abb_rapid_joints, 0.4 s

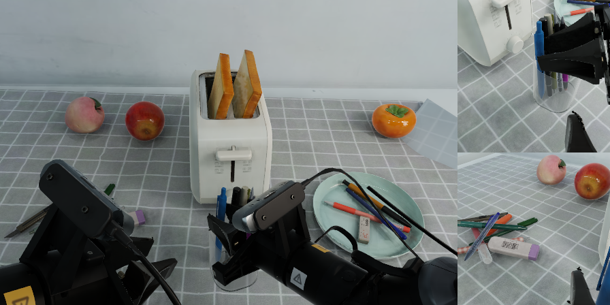R joints 43 108 -38 2 -51 1, 337 20 115, 71 65 -27, 67 -74 -6, 25. L joints -42 57 -29 2 9 -4, 226 93 191, 62 -55 -56, -67 -74 -1, 27. Camera 16 29 525, 74 -3 -67, -1 -100 3
T_ROB_R: MoveAbsJ [43.4,107.6,-37.9,1.6,-50.9,1.3], vmax, fine, tool0;
T_ROB_R: g_MoveTo 25.2;
T_ROB_L: MoveAbsJ [-41.8,57.2,-28.6,2.5,8.9,-3.8], vmax, fine, tool0;
T_ROB_L: g_MoveTo 27.4;

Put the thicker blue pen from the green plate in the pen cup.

T_ROB_R: MoveAbsJ [43.5,107.5,-38.3,1.7,-53.2,1.3], vmax, fine, tool0;
T_ROB_R: g_MoveTo 26.2;
T_ROB_L: g_MoveTo 27.1;
